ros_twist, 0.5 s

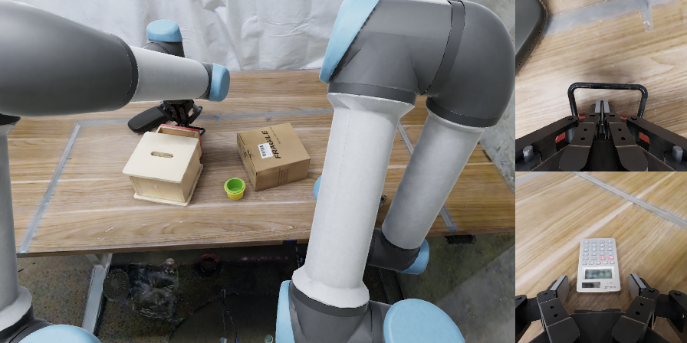R 427 -334 26, 52 -52 -67, -71 -71 0, 70. L 651 149 69, 0 0 -100, -25 -97 0, 1. Camera -109 -6 736, 65 -5 -76, -7 -100 1

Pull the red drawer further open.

right_twist: {linear: {x: 0.001, y: -0.003, z: -0.009}, angular: {x: 0.00, y: 0.00, z: 0.00}}
right_gripper: {position: 0.070}
left_twist: {linear: {x: 0.063, y: -0.017, z: -0.014}, angular: {x: 0.00, y: 0.00, z: 0.00}}
left_gripper: {position: 0.000}
